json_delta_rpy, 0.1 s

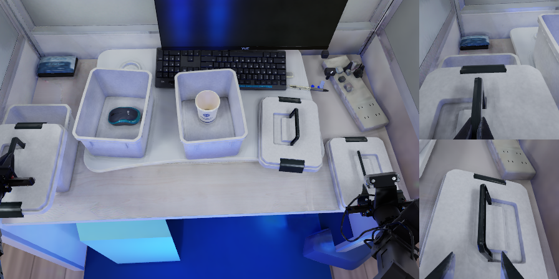R 289 -471 47, 86 -13 -49, 1 -96 27, 36. L 342 437 160, 94 -2 -33, -1 -100 2, 7. Camera 1 -3 863, 48 -4 -88, -3 -100 3

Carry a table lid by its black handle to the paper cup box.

{"right": {"position": {"x": 11.0, "y": 0.0, "z": -7.0}}, "left": {"position": {"x": 17.3, "y": 0.3, "z": 0.7}, "rotation": {"roll": 0.9, "pitch": -0.7, "yaw": 0.3}, "grip": 0.00}}
